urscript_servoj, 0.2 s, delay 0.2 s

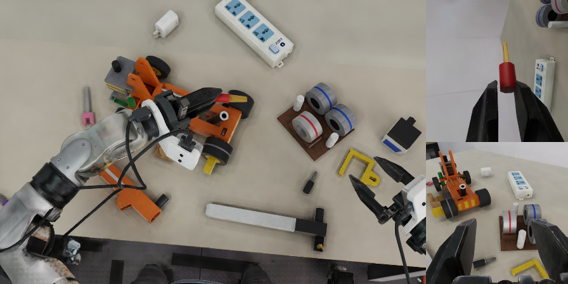R joints -1 -65 -7 2 58 6 50, 305 -215 160, 68 71 -20, 72 -69 0, 48. L joints -55 60 -41 0 12 -17 -19, 375 39 205, 61 -76 -22, -14 17 -98, 13. Camera 60 -6 935, 32 5 -95, 15 -99 0
servoj([-0.0122, -1.1423, -0.1291, 0.0303, 1.0181, 0.1131, 0.8758]) # right
rq_move(105) # right
servoj([-0.9516, 1.0532, -0.7182, 0.0055, 0.2164, -0.2934, -0.3359]) # left
rq_move(213) # left

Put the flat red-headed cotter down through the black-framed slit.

servoj([-1.2225, 0.9041, -0.8711, 0.0637, 0.4337, -0.4277, -0.6863]) # left
rq_move(255) # left
